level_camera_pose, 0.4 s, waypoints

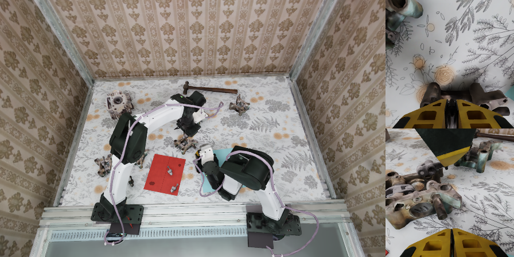R 9 911 430, -37 30 88, 92 2 38, 0. L -33 881 518, 9 99 10, 67 2 -74, 6. Camera 946, -2 85 52, 100 3 0
R502728358463530588592502538000 L492720380509599510567502426006

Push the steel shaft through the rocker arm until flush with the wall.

R502729358463531588592501538000 L493720379510599509567500426000
